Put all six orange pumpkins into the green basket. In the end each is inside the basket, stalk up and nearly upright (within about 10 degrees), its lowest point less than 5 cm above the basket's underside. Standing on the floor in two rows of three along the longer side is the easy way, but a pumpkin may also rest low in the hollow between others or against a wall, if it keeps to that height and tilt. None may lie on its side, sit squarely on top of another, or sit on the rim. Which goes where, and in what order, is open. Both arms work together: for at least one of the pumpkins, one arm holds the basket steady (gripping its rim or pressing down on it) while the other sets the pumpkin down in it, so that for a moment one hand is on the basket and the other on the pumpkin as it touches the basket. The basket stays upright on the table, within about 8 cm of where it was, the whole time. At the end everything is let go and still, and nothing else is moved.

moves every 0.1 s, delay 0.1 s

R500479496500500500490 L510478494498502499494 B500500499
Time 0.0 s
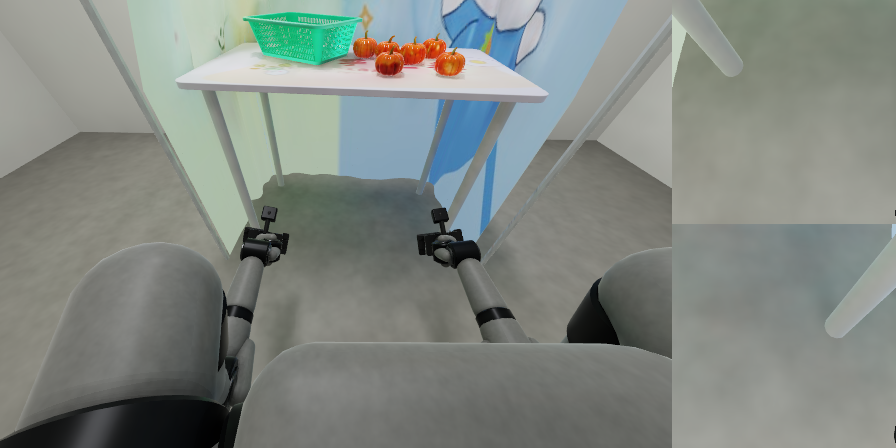C547 R584656381513565575598480501089e573603263 L441656381487565575597523498089e452603264

R499457492499499500490 L519454489497503498494
R498446491499498499483 L525441488498504498489
R499449490498498499490 L521444487497503499493
R499452488497497498483 L522447486496503499489
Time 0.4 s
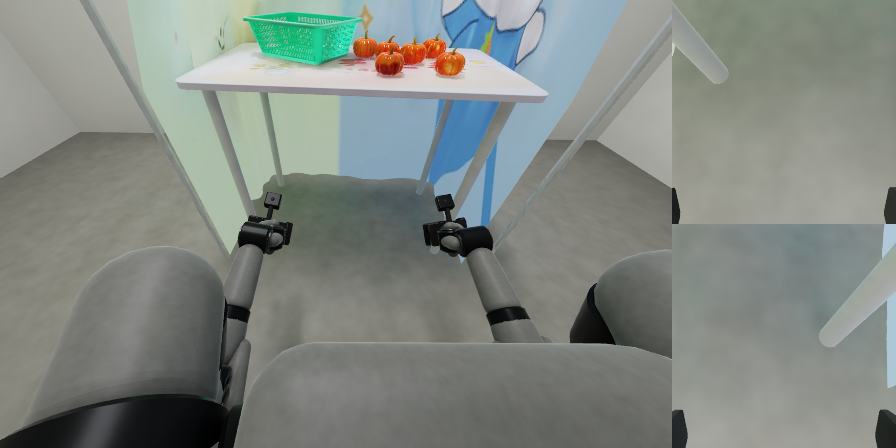C547 R582639378511566575598479504071e577602260 L450638377492568573598519493078e450603261

R497452489497496498490 L522446486497504499493
R496450491496494498484 L521453488498503499489
R495447493496493498490 L520460489498503499494
R495443495497493497483 L521468488497503498490
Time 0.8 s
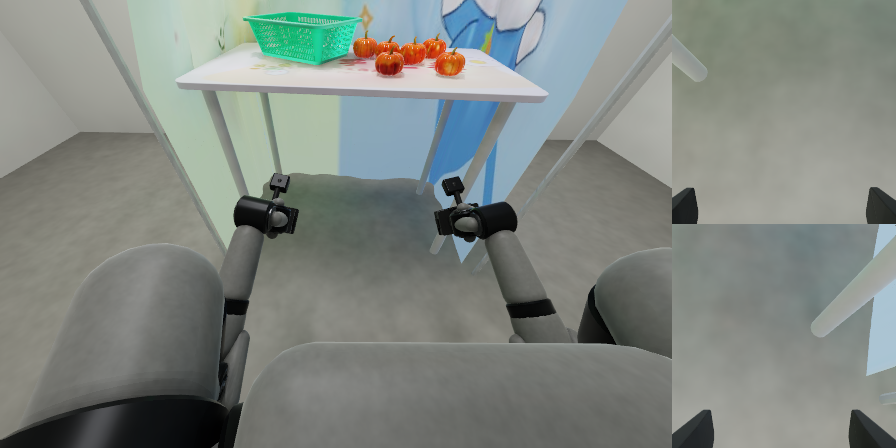C547 R581621372510570571597476511050e584599261 L459621370498573569598516486064e449602263

R493445495496493497490 L522468489497503498493
R492447495495492497486 L522465491498503498491
R492446495495491496493 L522465491498503498495
R491447495495490495500 L517466490501504498500
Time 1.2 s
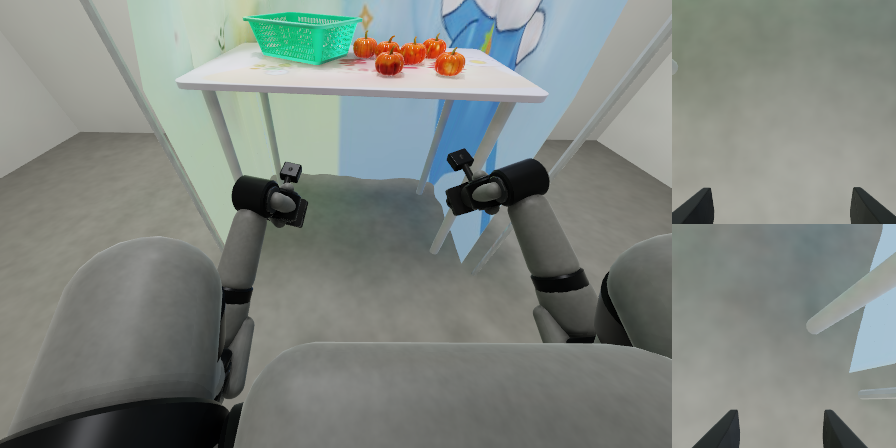C547 R579603370506574567594473520032e591591267 L468611365504576565597512480053e450601267

R499464498497495496500 L506476493498500501500
R500462499497495496500 L509475493499502500500
R498478497496496498500 L505484494496499501500
R495465497495494497500 L509477493498501500500
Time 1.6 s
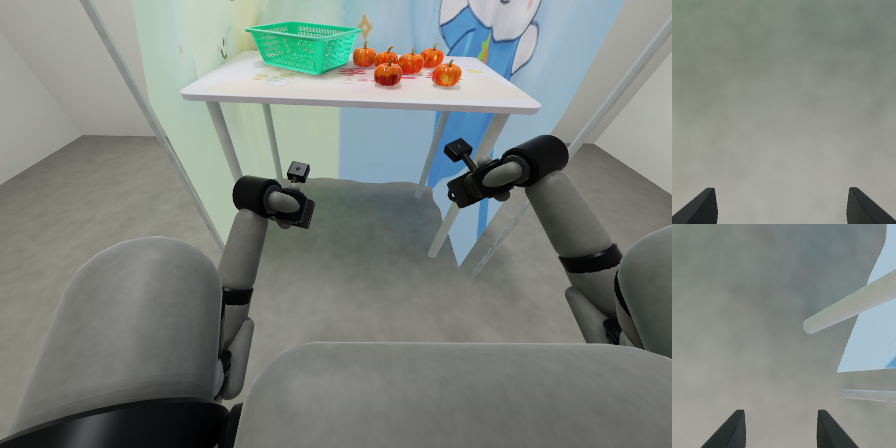C546 R578596372503577564590470532028e603581275 L476609365507576565597510478051e453600269

R496474498497496498500 L506480495497499501500
R494462499496493497500 L510476493496500500500
R491457496493491496500 L513470492500503498500
R495463499496494497500 L509476494497500500500
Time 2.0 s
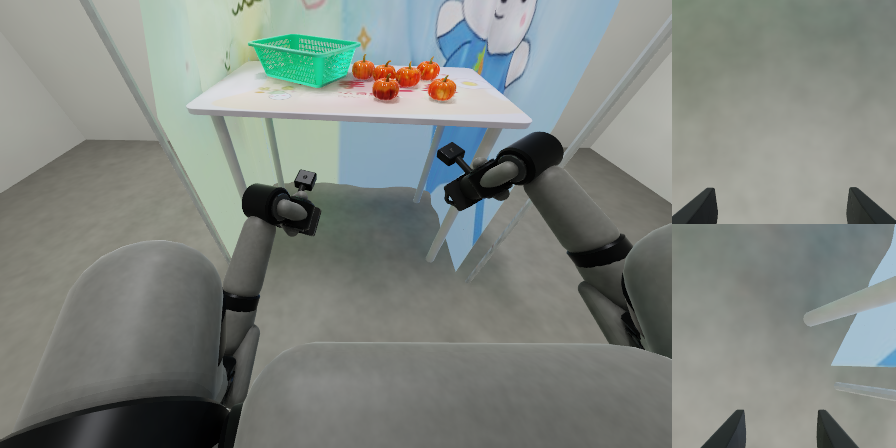C546 R572599370501582558585469543028e604576276 L478615363510578562596509474051e452603268

R496458502497494497500 L510475494499501499500
R497478498496496499500e509448502 L505482496496499500500
R495466499495493497500e511433506 L508476494496500500500
R496455501495491494500 L512470494500502499500
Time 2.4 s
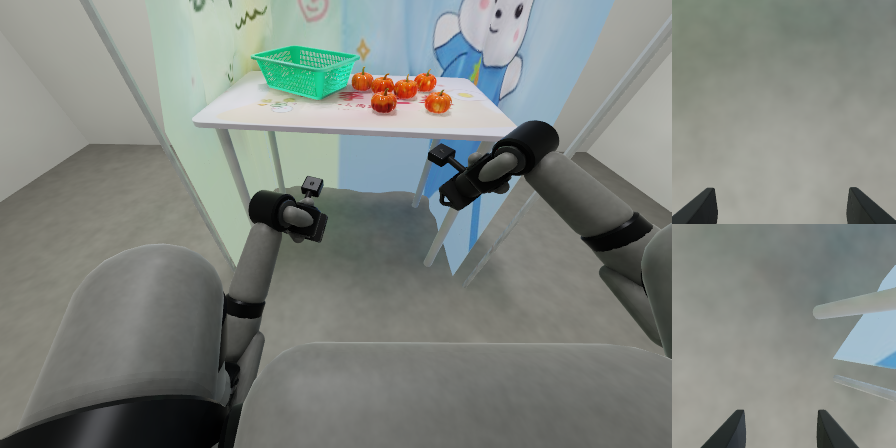C546 R571596368498585552579469553028e609562278 L484615360512579560596506472051e456601266

R496461503497493496500 L508476494497500500500
R497458506498494496500 L506474495499500500500
R498478500496496498500e501445504 L503481497497499501500
R493465501496493497500e499433507 L507476495497500501500
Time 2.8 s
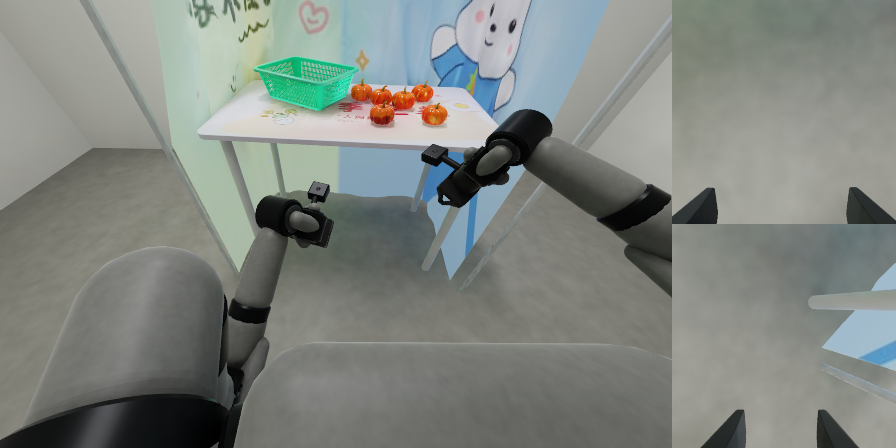C546 R568597372498589546571469563028e610551286 L488619362515580558595504469051e456603269

R495454504495492495500 L508470495499501499500
R495461505497493497500 L506476496498500500500
R494459508498493497500 L506474496497500500500
R490464501493490495500 L508470495
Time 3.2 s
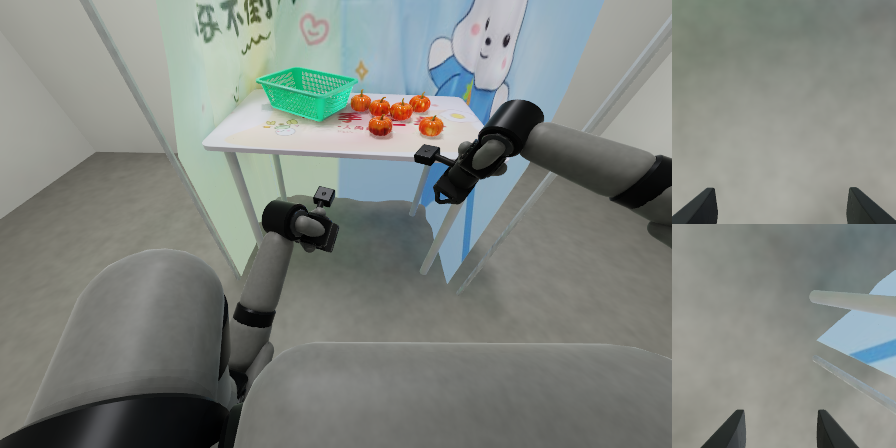C546 R564598364499592540564470571028e606541280 L488623352517581556595503467051e455606260

R486455502492488494500e484429512 L508466495500502499500
R490459509499493497500e489445508 L505474497498500501500
R492460508499493497500 L503473497497499501500
R490466501494491496500 L505471496499500500500
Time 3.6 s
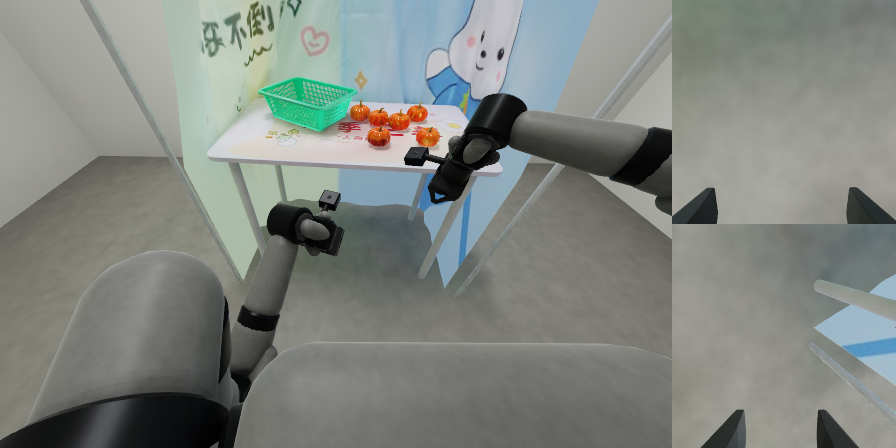C546 R567597364501595532553472580028e608531284 L498624351519582554594501465051e462606261

R490472501495493497500 L503477497498499501500
R489465507497492497500 L503474498498499501500
R490466503494490496500 L503469498
R488463501493489495500 L504464498499500500500
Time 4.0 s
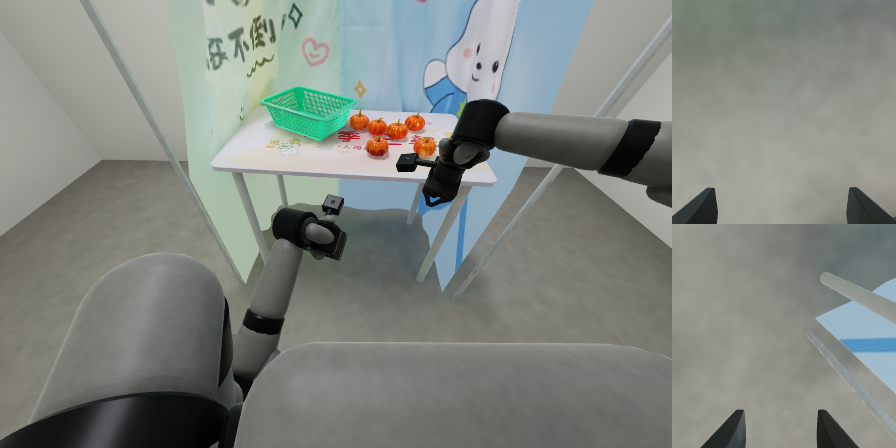C546 R562599364503597523542478588028e601526287 L498625350519583553594501465051e461606260

R485459505495489495500 L503464499501501499500
R490472504497493497500 L500474500498499501500
R491476502496494497500 L500474500
R492475500494492496500 L500470500
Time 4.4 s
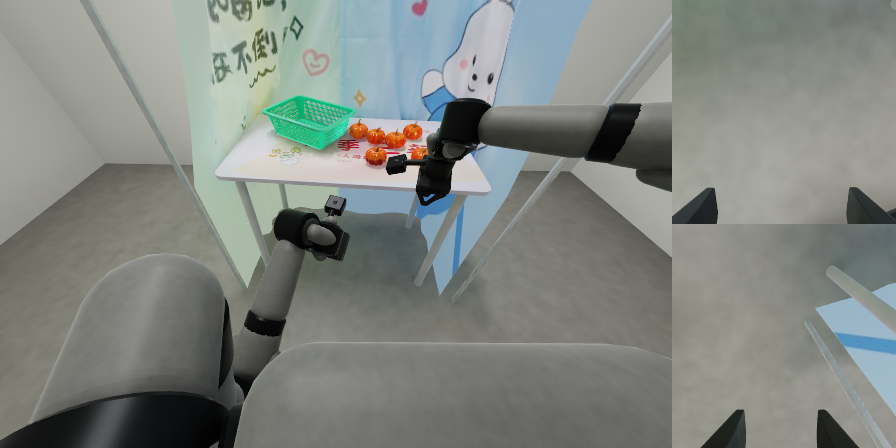C546 R557596362506598517529482594028e596520287 L499624346520583552594500465051e462604256

R490473499493490496500 L499464500
R487466504495490496500 L498463501
R490469503495492496500 L498464501501500500500
R493481501497495497500 L498474500498499501500
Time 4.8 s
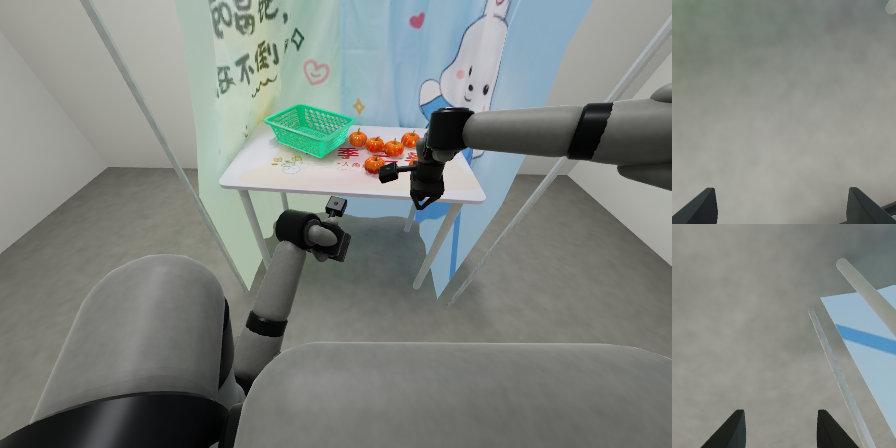C546 R553601366510599509517489598028e590521294 L498625351521583552593499464051e461606260

R493482501497495497500 L498473501
R494482501496494497500 L497470501
R492482499494493497500 L497464502
R492482499495494498500 L497463502
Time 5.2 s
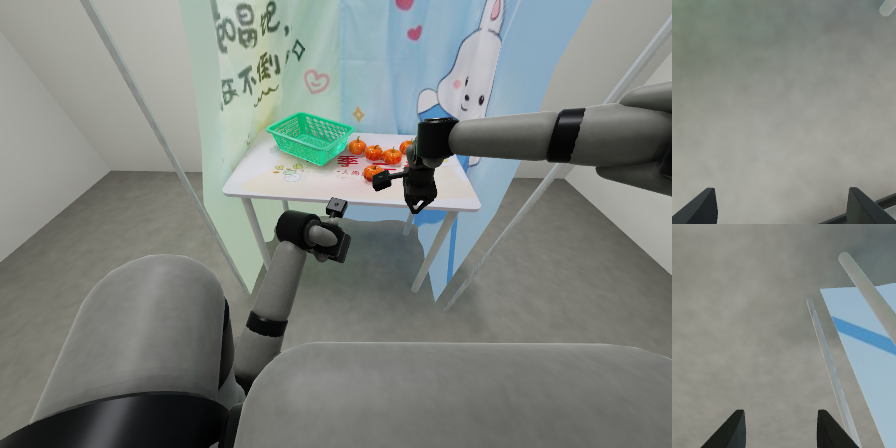C546 R551608363513599506508493599028e586524294 L498628346520583551594499465051e461608256

R493484499496495498500 L497463501
R495488499497496498500 L497464501
R497491498497497498500 L497468501
R497492498497498499500 L497473501
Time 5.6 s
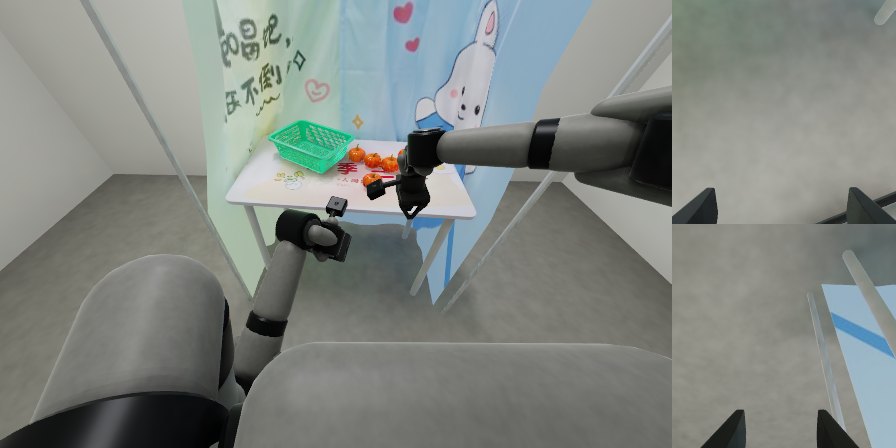C546 R551612366516599503504496600028e584525298 L500625350522583552593499463051e461606261

R498493500 L497482501
R498494500 L497486501
R499496500 L496488502
R498498500 L497487502
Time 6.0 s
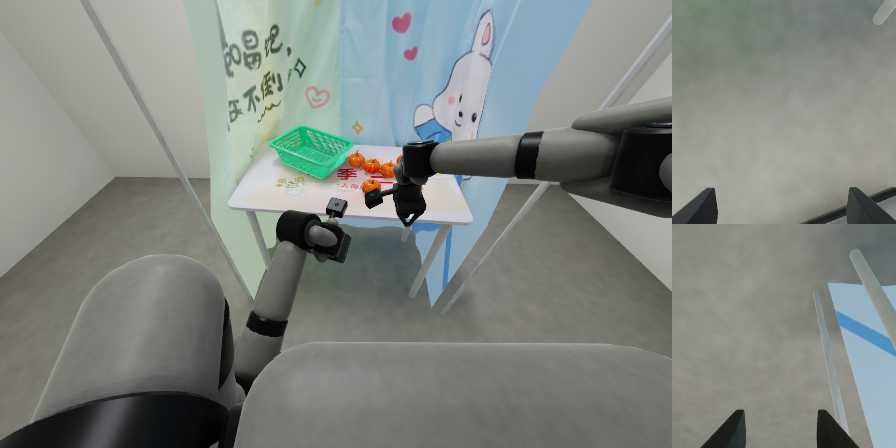C546 R549621369516599501501499600028e583531304 L499629353521583551593499464051e462609263

R499497502 L497488502
R499498501 L497488502
R499497501 L497489502
R500499500500499499500 L497489501
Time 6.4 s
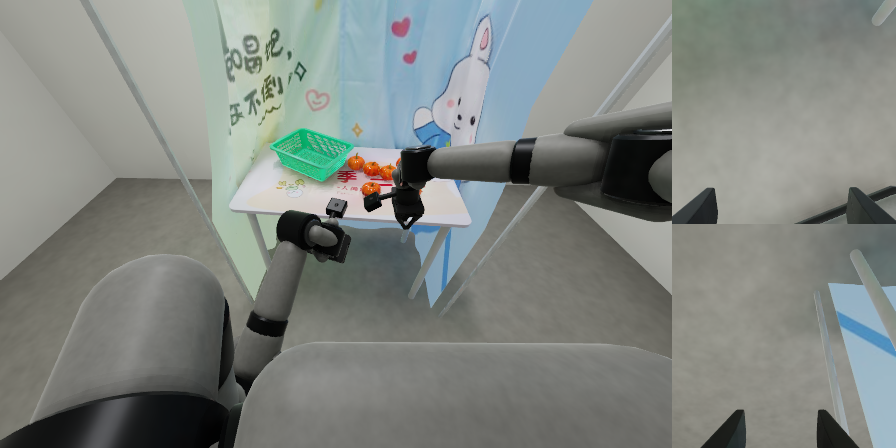C546 R549624367516599501501499600028e582533302 L499630351521583551593499464051e461609262

R500500501 L497492501
L497495502
L497497502
L498499502
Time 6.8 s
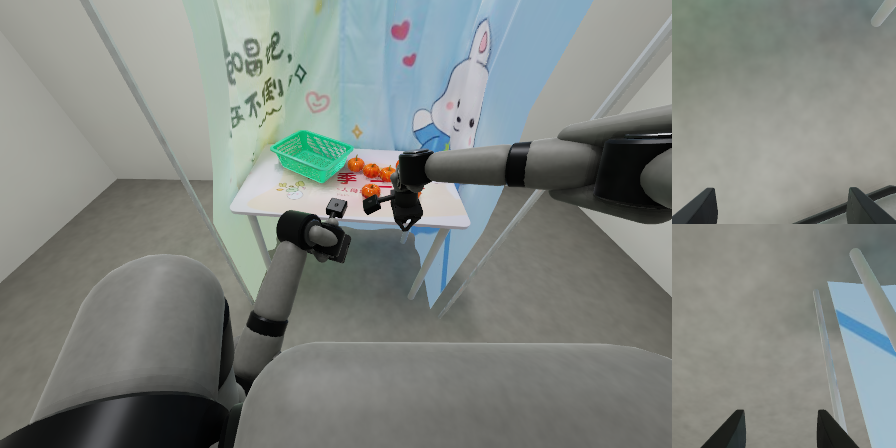C547 R551625364517599501500499600028e584534300 L501630348521584551594499465051e464609258

L497498502
L497498502
L498498501
L498499501
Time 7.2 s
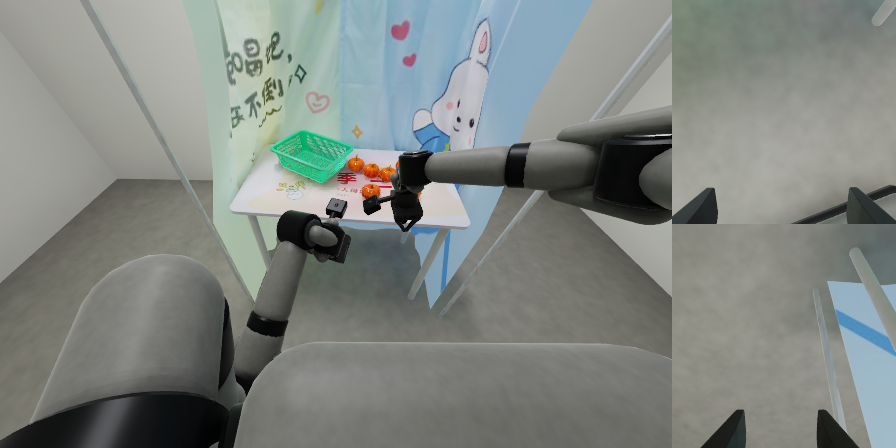C547 R551626364517599501500499600028e584534300 L501630348520584551594499465051e464609259

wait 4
B505499504
B510498508
B514497511
B517496512
B518496513
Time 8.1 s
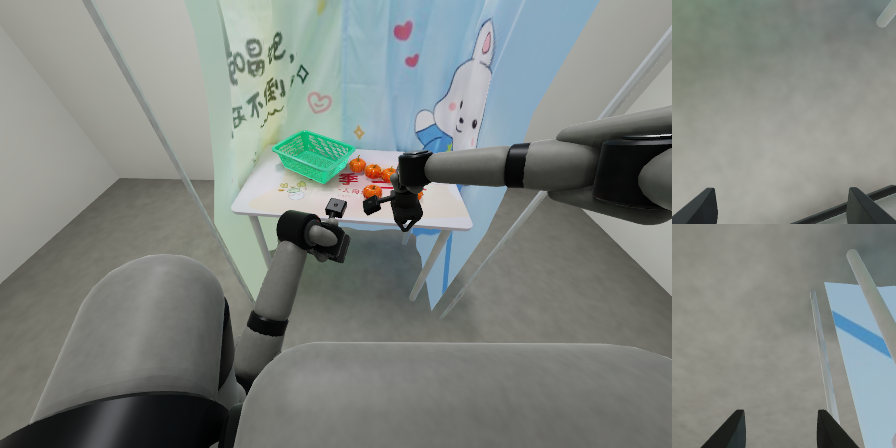C546 R546626364517599501500499600028e578534300 L495630348520584551594499465051e459609258

B519496513
B519496513
B519496513
B519496513
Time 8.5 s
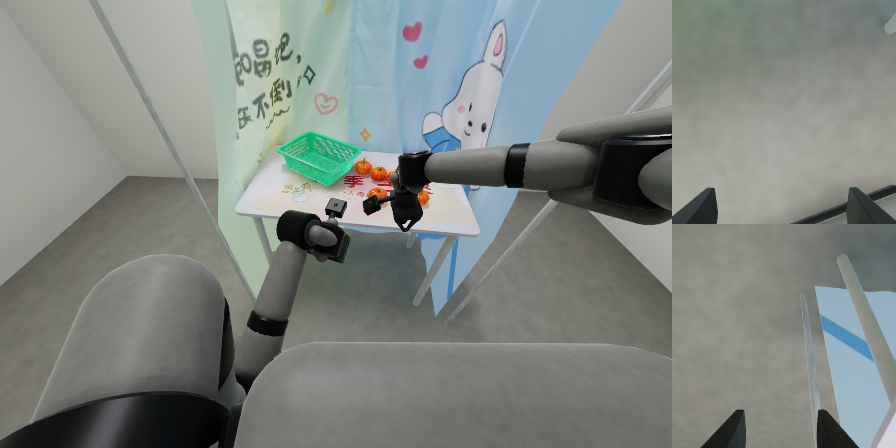C546 R550624367517599501501499600028e582532303 L499628352520584551594499465051e462607262

B519495513
B519495513
B519495513
B519496513
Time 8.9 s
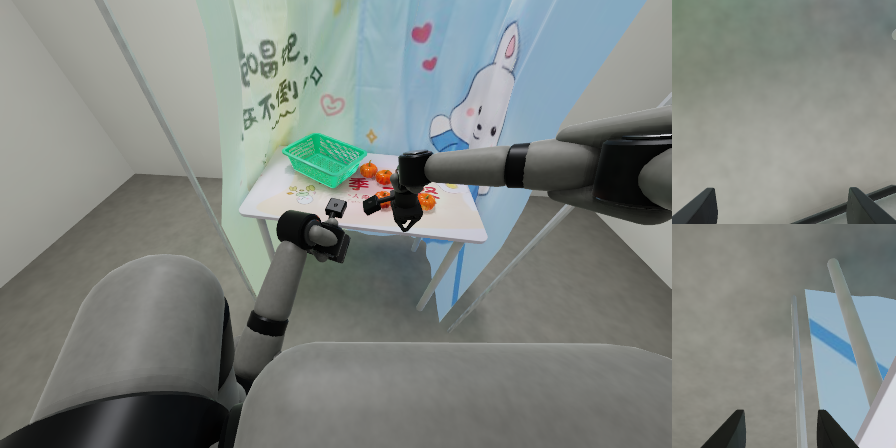C547 R550623365517599501500499600028e582532301 L499628350520584551594499465051e463607260

B519496513
B519496512
B518496513
B518495513
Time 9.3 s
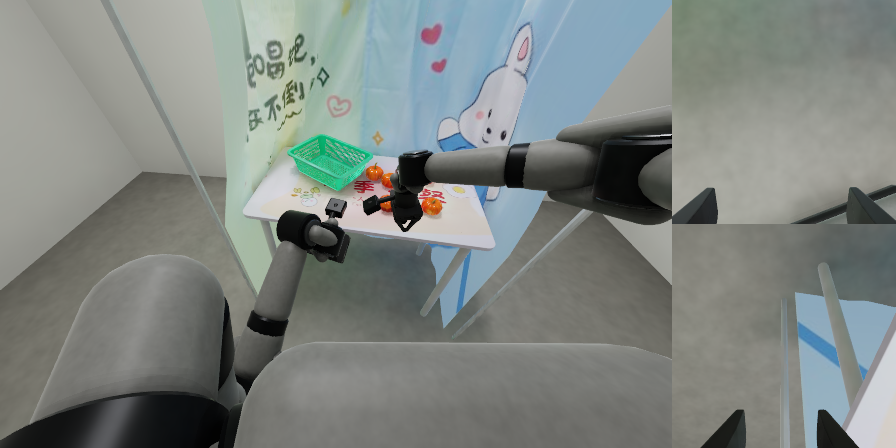C546 R551625366517599501500499600028e583533302 L500629350520584551594499465051e464608260

B518495513
B519495513
B519496513
B519496513
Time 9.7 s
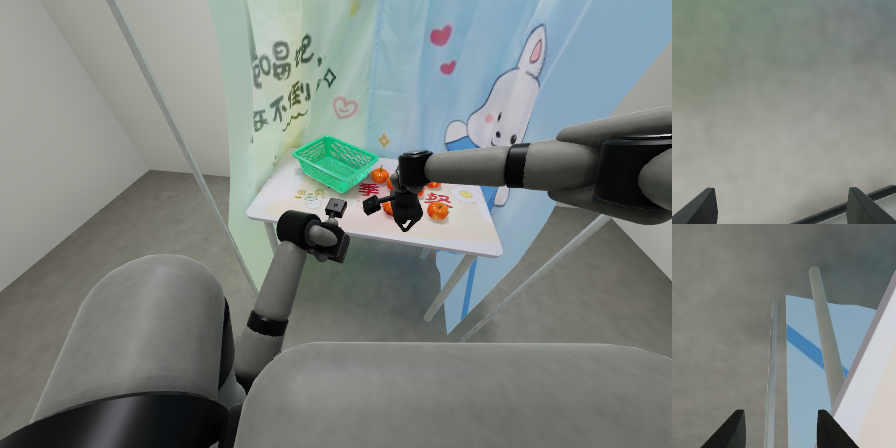C546 R550623366517599501500499600028e583532302 L500628350519584551594499465051e463607260

B519496513
B519496513
B519495513
B519495513
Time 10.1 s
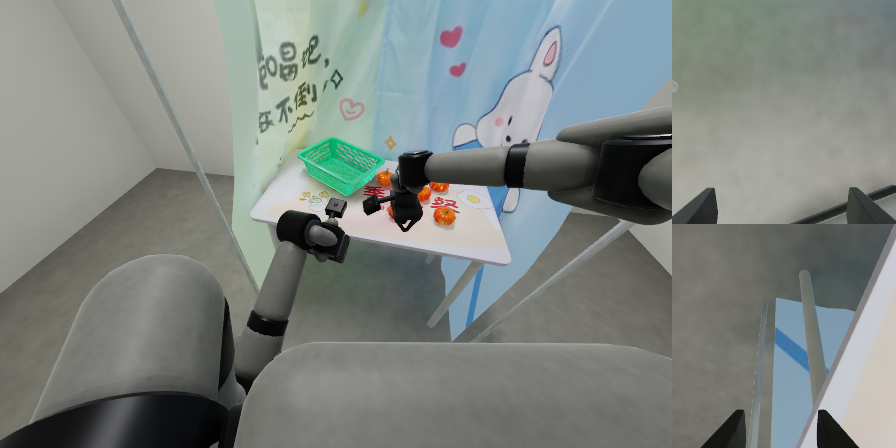C546 R552625365517599501500499600028e584533301 L501629349519584551594499465051e465608259

B518495512
B518495512
B518496513
B518496513
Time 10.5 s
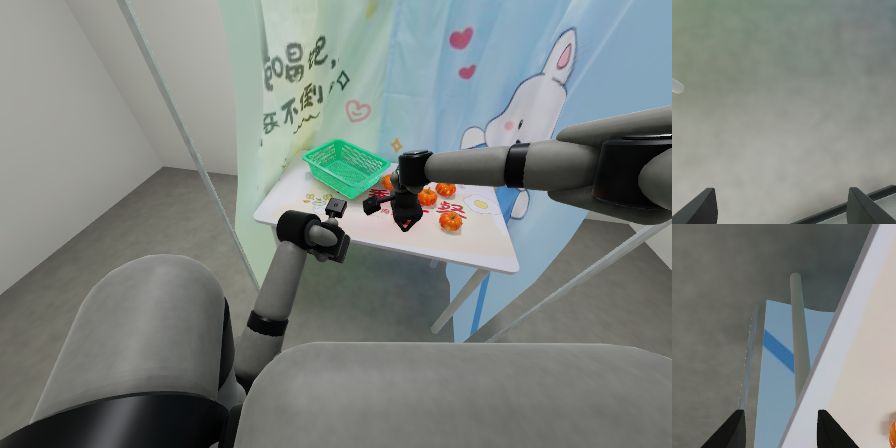C546 R550626365517599501499499600028e583534301 L500630349519584551594499466051e464609259

B519496513
B519496513
B519496513
B519496513
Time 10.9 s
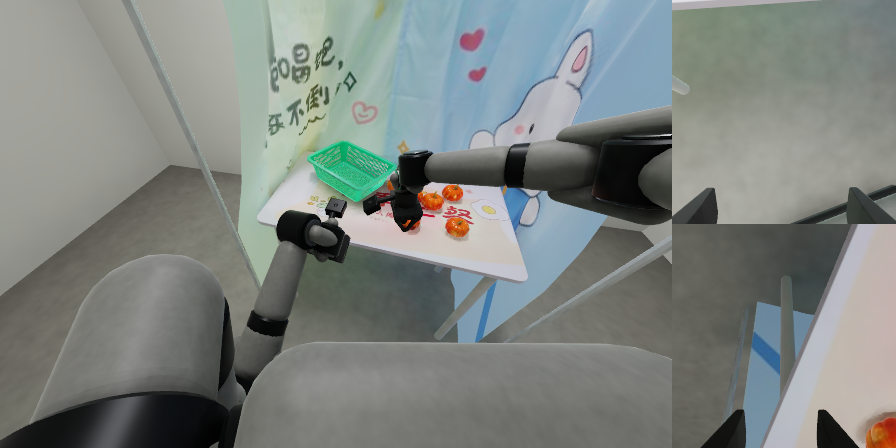C546 R549623366517599501499499600028e582532301 L499627349519584551594499466050e463606259

B519496513
B519496513
B519496513
B519496513
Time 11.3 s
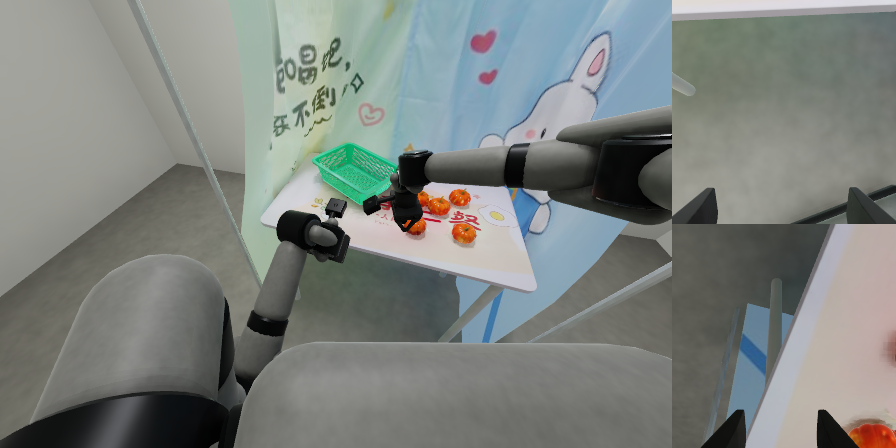C546 R549622369517599501500499600028e581530304 L498626353520584551594499465050e461605263

B518496513
B518497513
B518497513
B519497512
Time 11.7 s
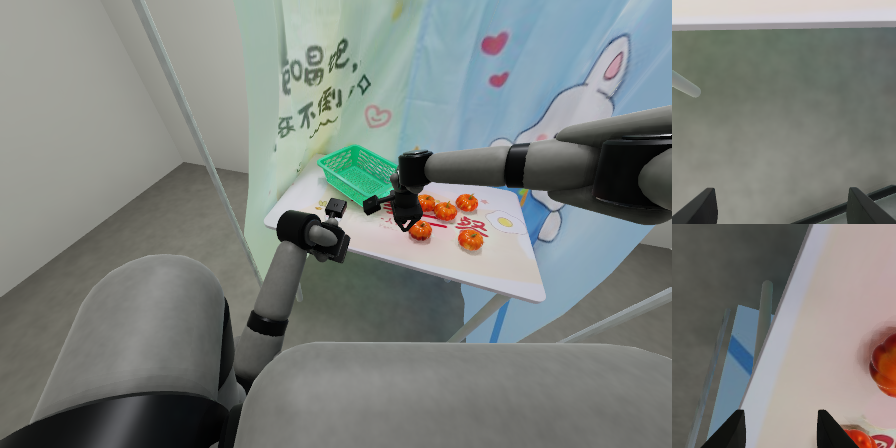C546 R547625361517599501500499600028e580533297 L497629345519584551594499465050e460608255

B519497513
B519497512
B519497513
B519498513
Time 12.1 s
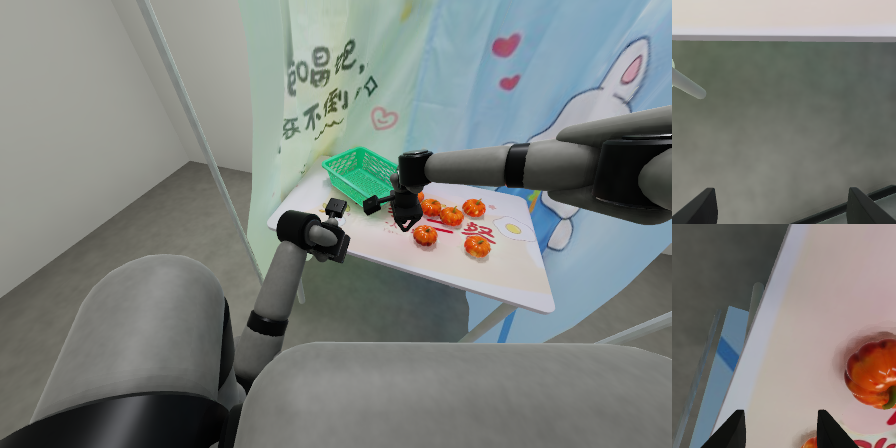C547 R550626365517599501500499600028e582534301 L499630349519584551594499466050e463609259

B519498513
B519498513
B519497513
B519497513
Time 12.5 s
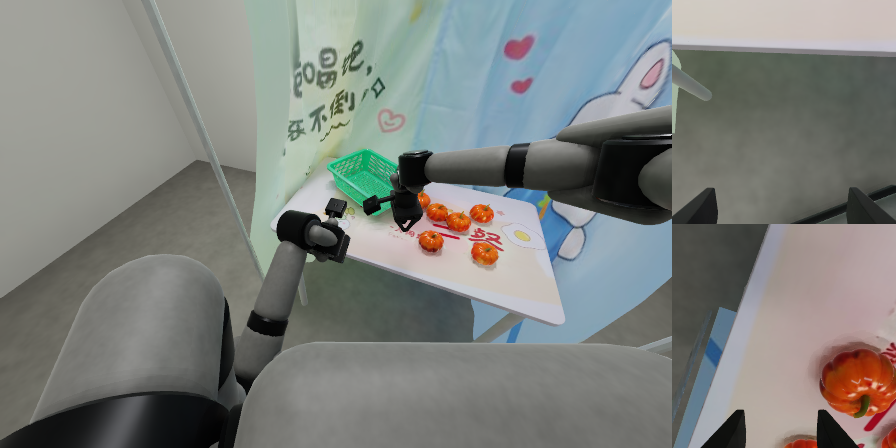C546 R548623367517599501500499600028e580531303 L498627351519584551594499465050e461606261

B519497513
B519497513
B519498513
B519498513
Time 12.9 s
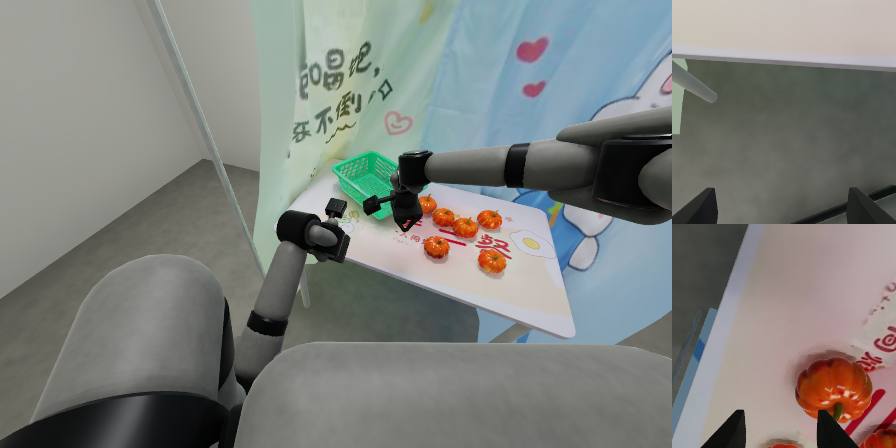C546 R551624367517599501500499600028e583533303 L501628351519584551594499465050e464607261

B520498513
B520497513
B520497513
B519497513
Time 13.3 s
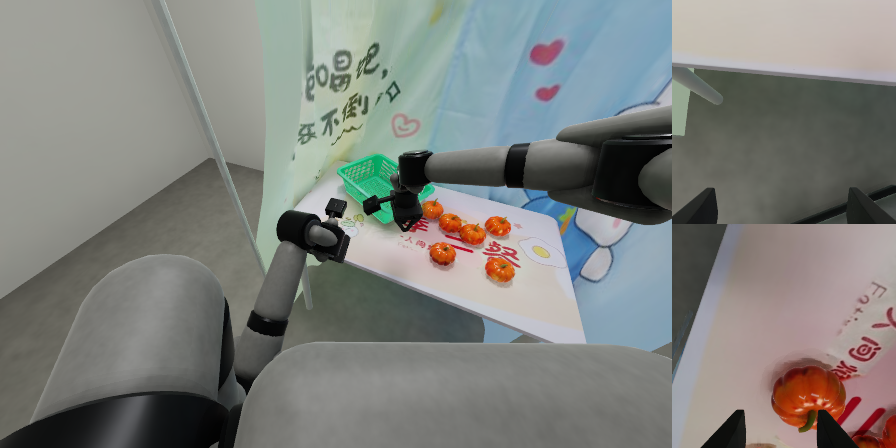C546 R549623367517599501500499600028e581531302 L498627351520584551594499465050e462606261

B519497513
B519497513
B519497512
B519497512
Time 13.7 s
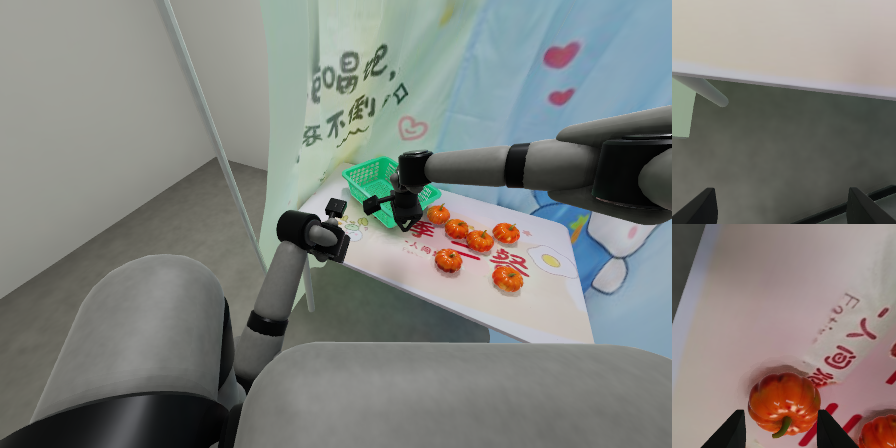C546 R550621363517599501499499600028e583529299 L500625347519584551594499466050e464604257

B519497513
B519498513
B519498513
B519498513
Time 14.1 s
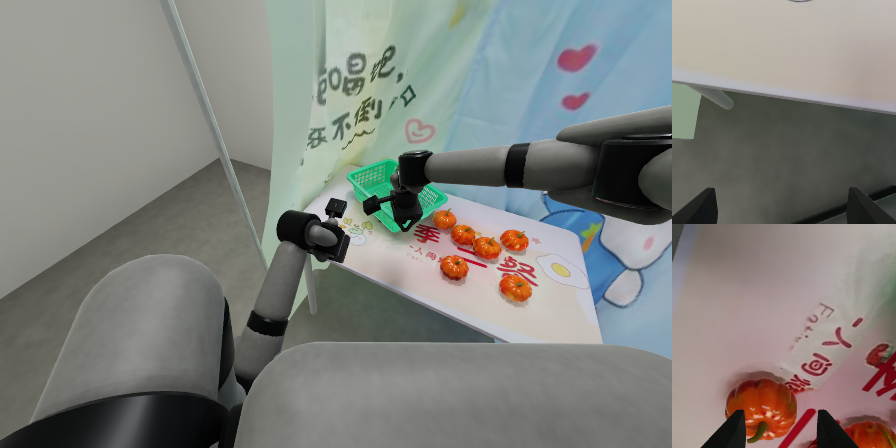C545 R551623368517599501498499600028e584531304 L501627351519584551594499467050e465606260

B519497513
B519497513
B519497513
B519497513
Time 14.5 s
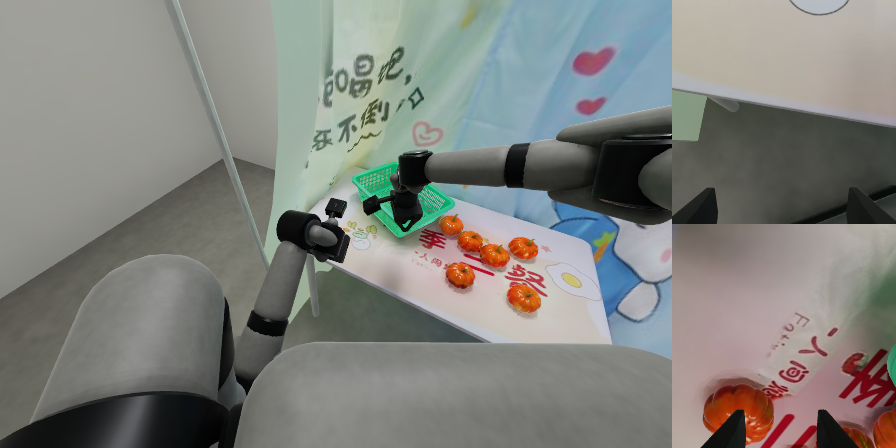C545 R550622368517599501500499600028e582531304 L499627352519584551594499465050e463606262

B519497513
B519497513
B519497513
B519497513
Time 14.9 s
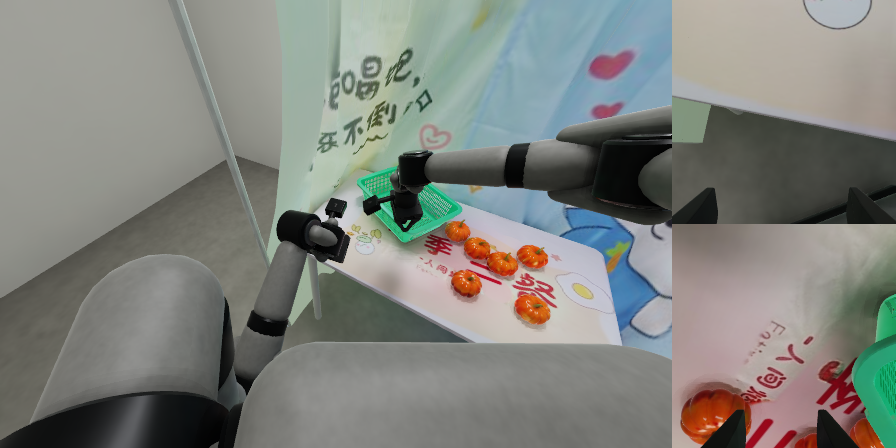C546 R547620364517599501500499600028e579529299 L497624348520584551594499465050e459603258

B520497513
B520497513
B520497513
B519496509
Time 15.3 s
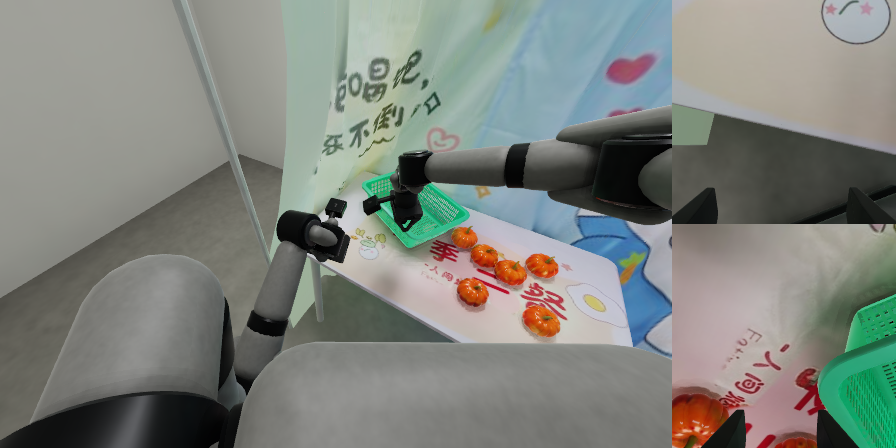C546 R554627367517599501501499600028e586535302 L503631351520584551594499465050e466610261

B518495505
B517493502
B517493500
B517492500
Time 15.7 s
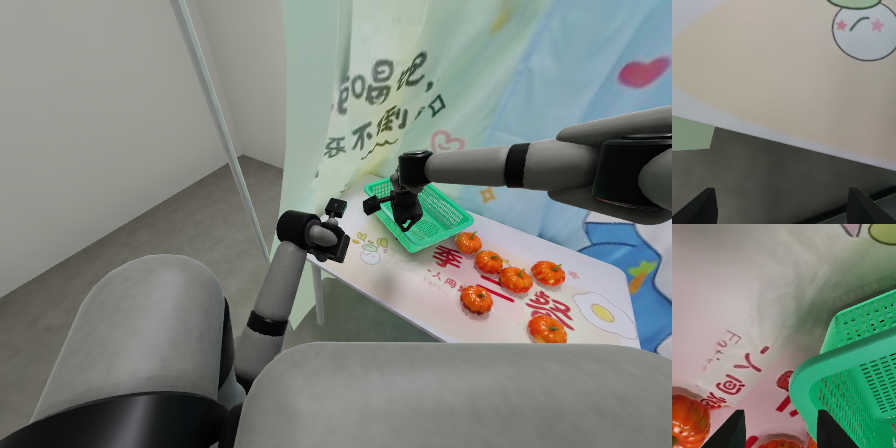C546 R549624366517599501501499600028e581533301 L498629350520584551594499465050e461608260

B517492500
B517492500
B517492500
B517492500
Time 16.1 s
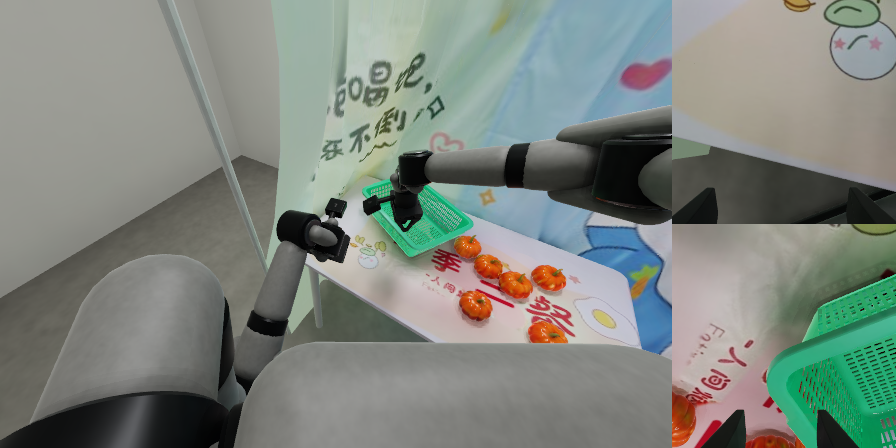C546 R552625366517599501499499600028e585534302 L502629350519584551594499466050e466608260

B517492500
B518492500
B518492500
B518492500
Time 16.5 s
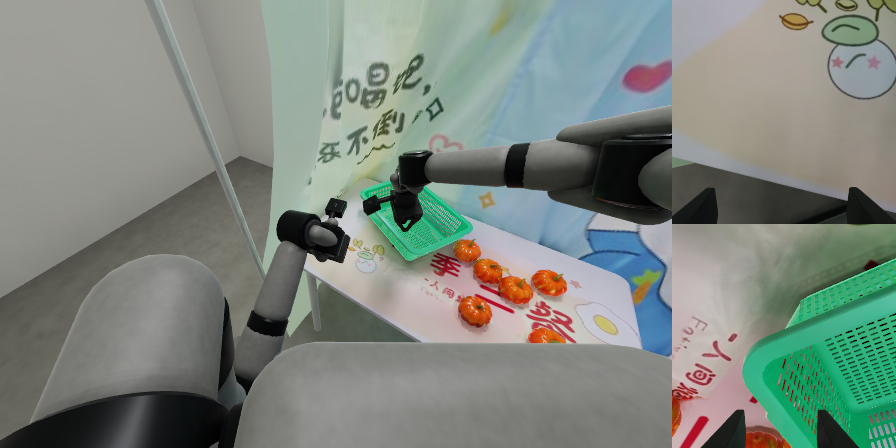C546 R550624366517599501500499600028e583533301 L500628350520584551594499465050e463607260

B517492500
B517492500
B517492500
B517492500
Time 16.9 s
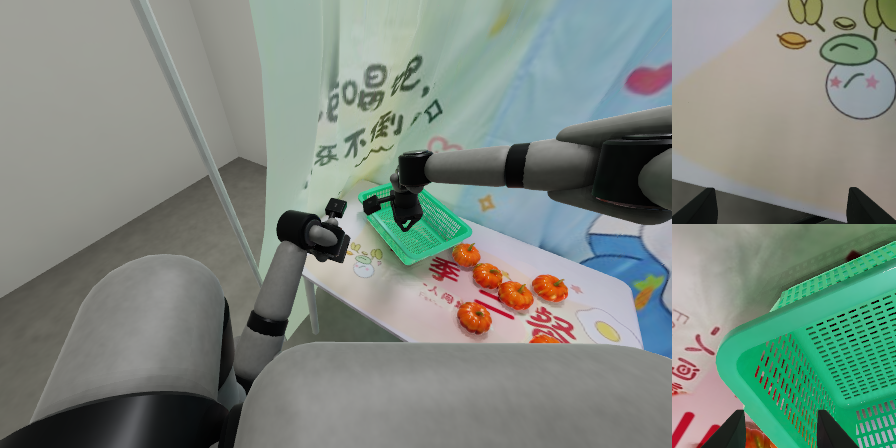C546 R550624366517599501500499600028e582532302 L500628351520584551594499465050e463607261

B517492500
B517492500
B517492500
B517492500
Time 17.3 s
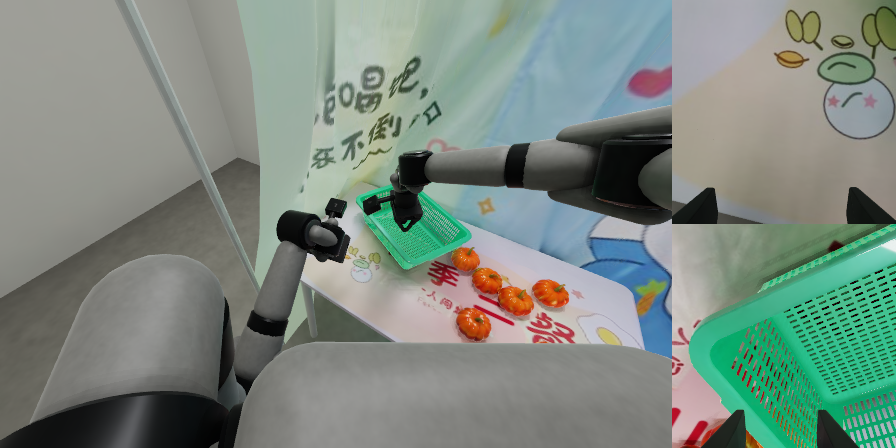C546 R550626364517599501500499600028e582535300 L499630348520584551594499465050e463609258

B518492500
B518492500
B518492500
B517492500
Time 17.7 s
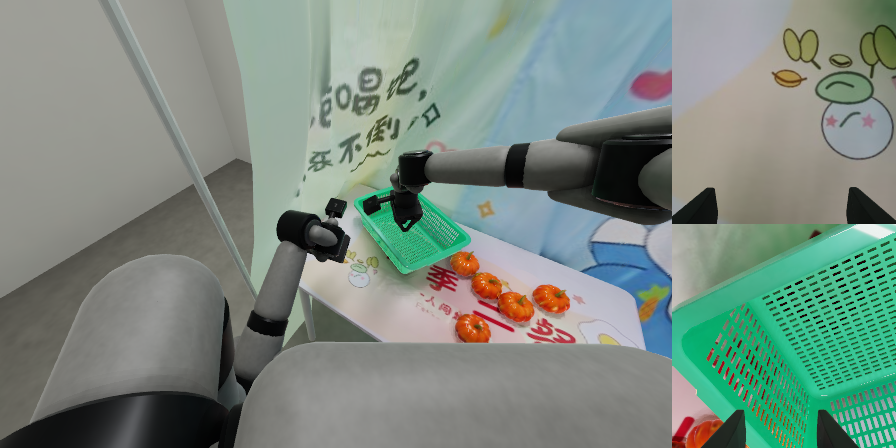C545 R550624367517599501500499600028e582532302 L499628351520584551594499465050e462607261

B517492500
B517492500
B517492500
B517492500
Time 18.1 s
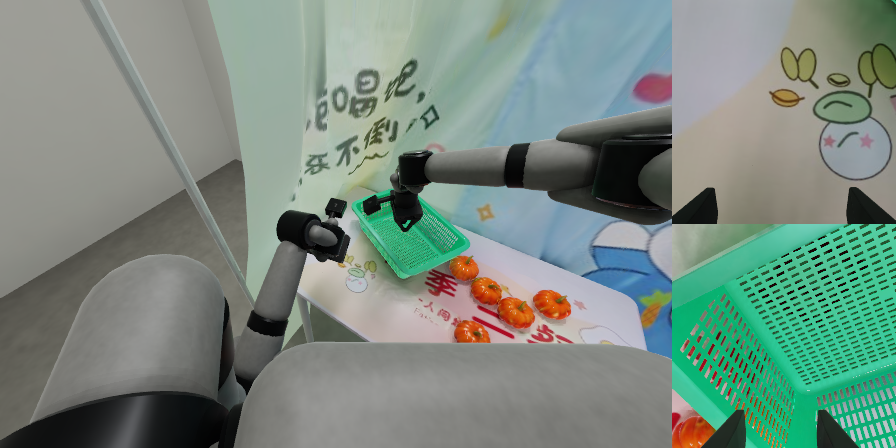C546 R550622367517599501499499600028e583531303 L500626351519584551594499466050e464605260

B517492500
B517492500
B517492500
B518492500
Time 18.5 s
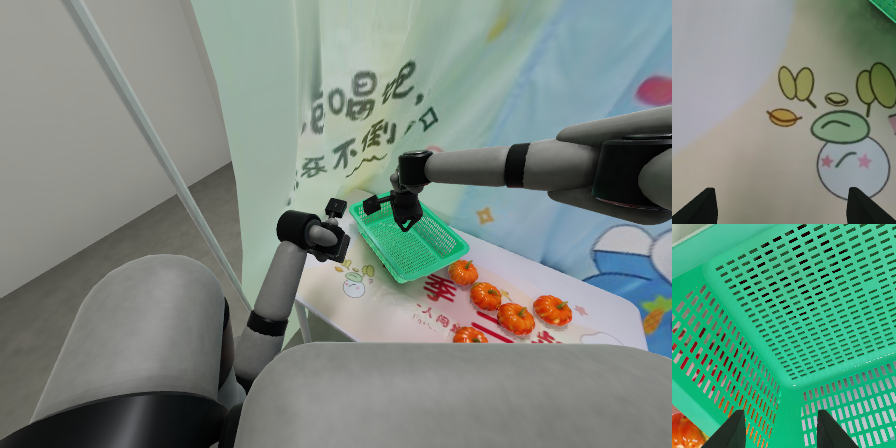C547 R550626364517599501500499600028e583535300 L500630348519584551594499466050e464609258

B518492500
B518492500
B517492500
B517492500
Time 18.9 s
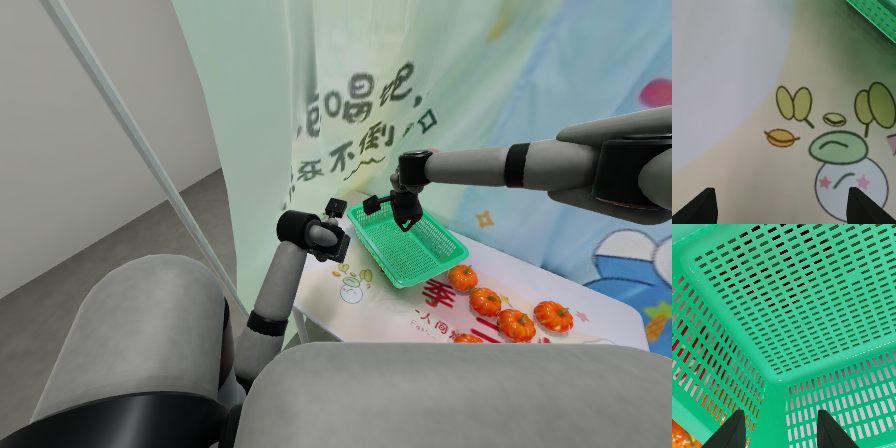C546 R550623366517599501500499600028e582532301 L499627350520584551594499465050e462606260

B517492500
B517492500
B517492500
B517492500
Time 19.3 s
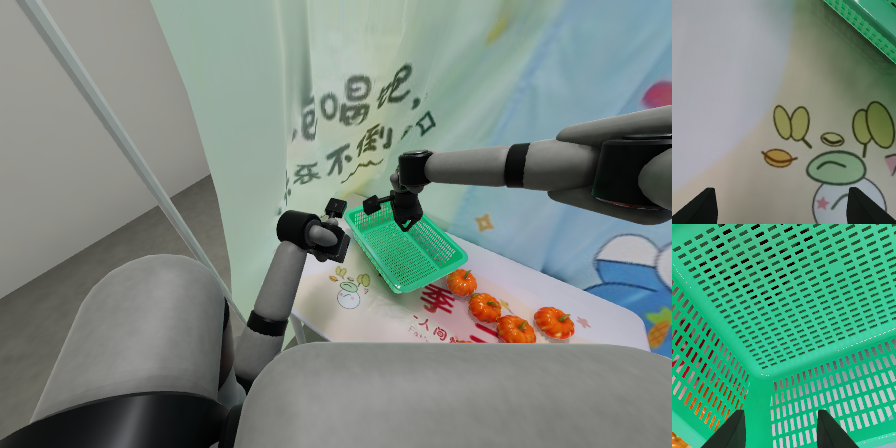C545 R550623367517599501499499600028e583532303 L500628351519584551594499466050e464607261

B517492500
B517492500
B517492500
B518492500
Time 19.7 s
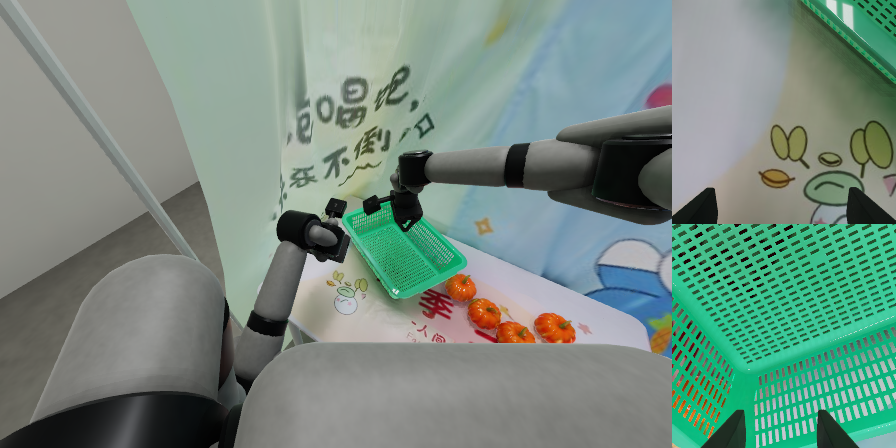C547 R552624365517599501501499600028e584532300 L502628349520584551594499465050e465607259

B518492500
B518492500
B517492500
B517492500
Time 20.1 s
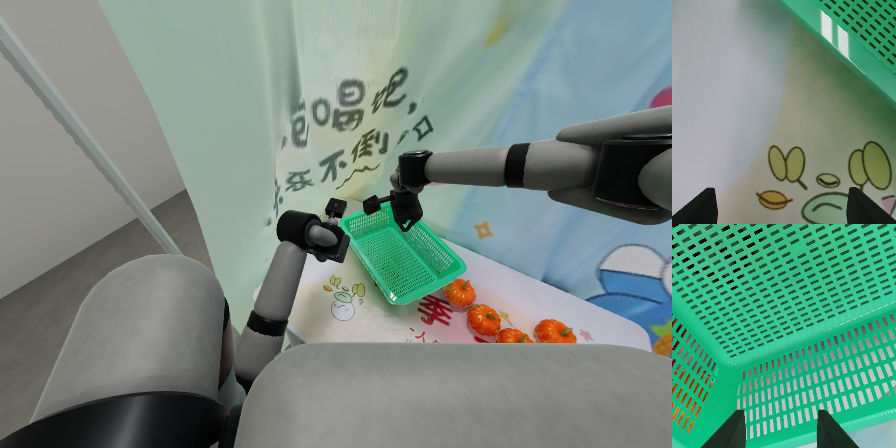C546 R547624369517599501500499600028e580532305 L497628353519584551594499466050e461607263

B517492500
B513495500
B509497500
hold
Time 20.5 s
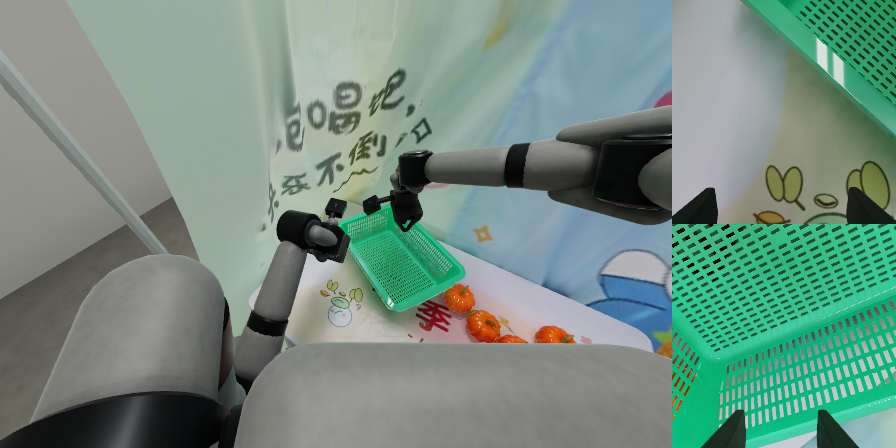C547 R548622368517599501499499600028e581530303 L498626351519584551594499467050e462605260

hold
hold
hold
R512501491499499501500 L503500498504506503500
R524504483499497502500 L505501496507512505500
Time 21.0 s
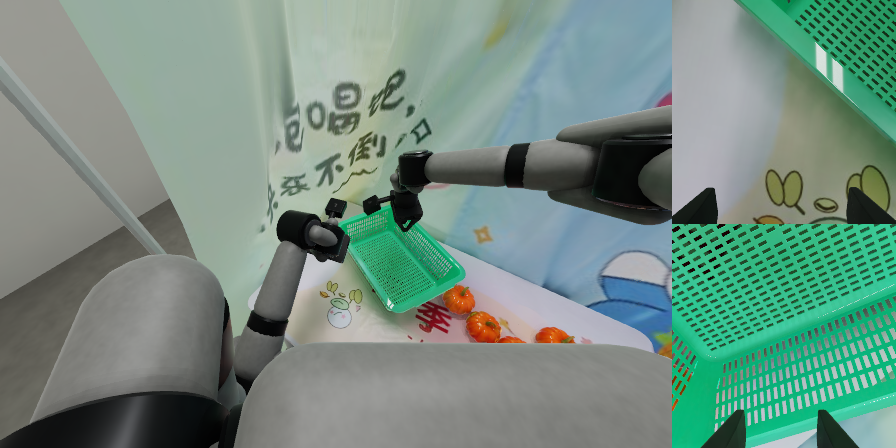C547 R548622367517599501498499600028e582530303 L498626351519583552594500466050e461605260

R529505483 L502503494506512505500
R532504483500499500500 L498501497506510505500e475491496
R528504481500497501500 L502500498507510505500e478490496
R530505477499497502500 L505501495507512504500
